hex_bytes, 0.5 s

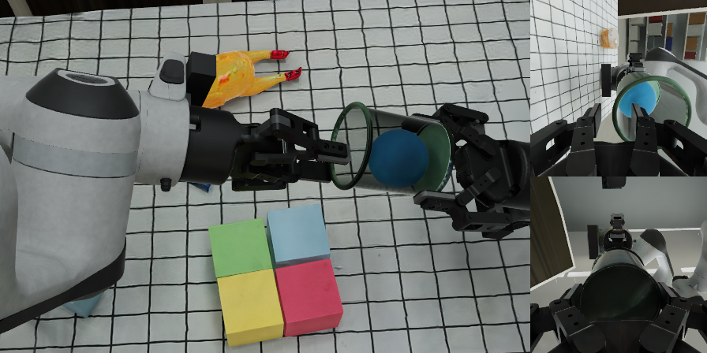R 161 599 328, -94 -35 -4, 4 0 -100, 80. L 63 601 326, 94 34 4, 34 -94 2, 35. Camera 839, 0 89 46, 100 0 0

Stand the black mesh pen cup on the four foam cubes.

8008057FC8008008008727FB7FC869800800800A0F
